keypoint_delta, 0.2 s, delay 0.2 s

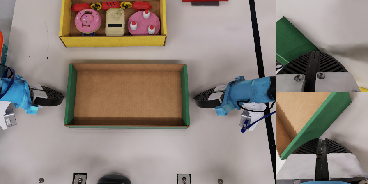R 165 653 161, -69 72 5, 57 50 65, 0. L -227 653 167, 69 72 5, -56 49 66, 0. Camera 834, -1 96 27, 100 1 0

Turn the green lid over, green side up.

R485499502500500501500500500 L514500500500500499500500499
